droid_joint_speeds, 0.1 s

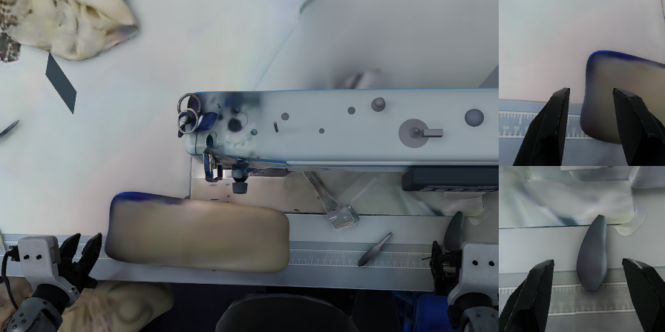R joints 23 -1 -18 -53 -4 59 32, 162 -225 32, 70 1 -71, -1 -100 -3, 52. L joints 60 61 35 -14 -77 8 -23, 145 342 65, 75 -11 -65, 4 -98 21, 33. Camera 152 3 861, 15 11 -98, 5 -99 -10

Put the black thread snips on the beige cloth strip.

[-0.01, -0.01, -0.01, -0.01, 0.01, 0.02, 0.01, 0.36, 0.00, 0.00, 0.00, 0.00, 0.00, 0.00, 0.00, 0.59]
